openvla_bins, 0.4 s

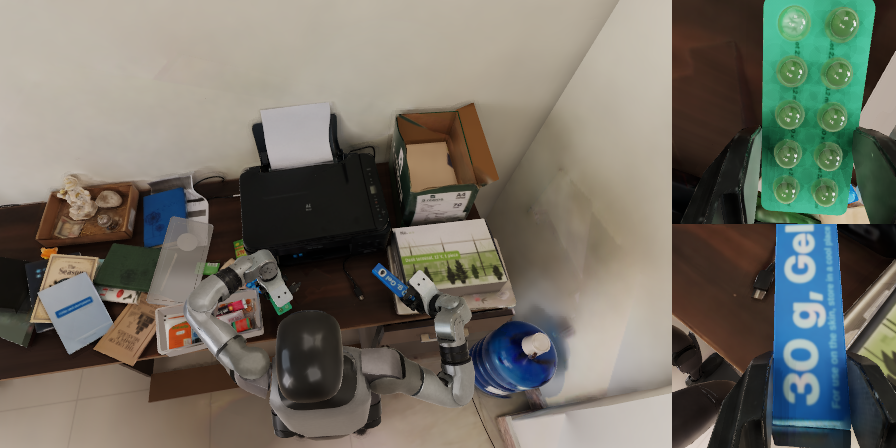R 190 190 1036, -51 -4 86, 70 -61 38, 31. L -174 200 1107, 4 61 79, -84 45 -31, 41. Camera 1131, 0 -52 -85

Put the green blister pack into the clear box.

128 128 128 128 128 128 0 129 127 128 129 128 128 107
